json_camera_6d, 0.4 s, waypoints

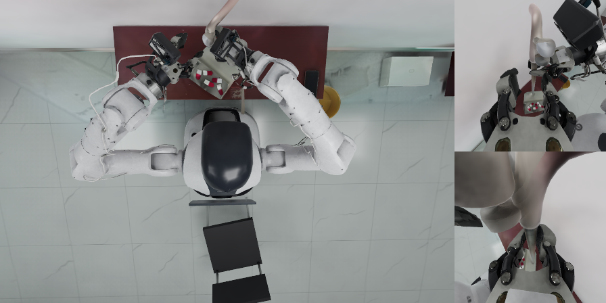R -51 -341 734, -79 -59 14, 56 -80 -20, 21. L -95 -287 686, 66 -73 18, 71 69 16, 44. Camera 1512, 2 21 -98
{"right": {"position": [-0.051, -0.341, 0.734], "rotation": [-0.231, 0.082, -0.969, 0.563, -0.802, -0.202], "gripper": 0.021}, "left": {"position": [-0.095, -0.287, 0.686], "rotation": [0.240, -0.021, -0.971, 0.709, 0.687, 0.160], "gripper": 0.044}}

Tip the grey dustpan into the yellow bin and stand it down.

{"right": {"position": [0.003, -0.351, 0.718], "rotation": [-0.209, 0.039, -0.977, 0.692, -0.700, -0.175], "gripper": 0.000}, "left": {"position": [-0.185, -0.266, 0.711], "rotation": [0.210, -0.040, -0.977, 0.779, 0.611, 0.143], "gripper": 0.044}}
